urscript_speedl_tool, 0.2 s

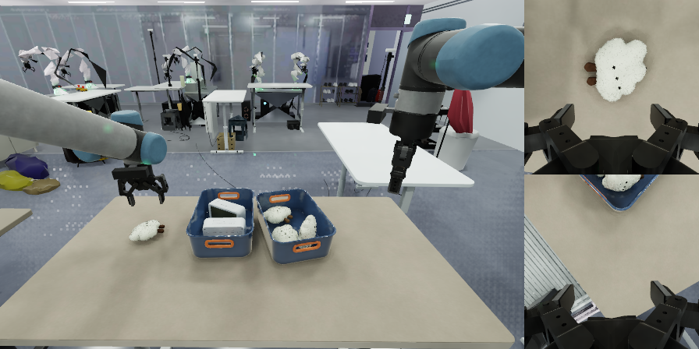R 296 251 476, 0 100 0, 52 0 85, 85. L -388 447 696, 0 100 1, -99 0 -15, 85. Camera 558, 0 44 90, 100 0 0

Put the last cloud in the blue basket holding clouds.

speedl(in_tool([0.000, 0.000, 0.000, 0.00, 0.00, 0.00]), a=5) # right
rq_move(1) # right
speedl(in_tool([0.001, 0.003, 0.058, 0.00, 0.00, 0.03]), a=5) # left
rq_move(0) # left
